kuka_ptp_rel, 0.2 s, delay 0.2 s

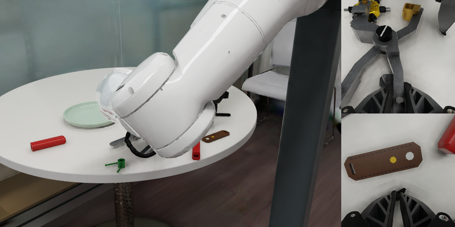R joints 2 -63 -39 -110 3 21 52, 291 -63 16, -1 1 -100, 51 86 0, 10. L joints 68 -40 -38 -98 -20 20 -42, 355 64 15, 12 -69 -71, -98 -18 0, 12. Camera -180 770 465, 53 -75 -39, -82 -58 0

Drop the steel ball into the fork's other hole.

R: PTP_REL {A1 2.10, A2 1.66, A3 3.11, A4 1.10, A5 4.98, A6 2.87, A7 2.57}
R: GRIP(0.0)
L: GRIP(0.0)
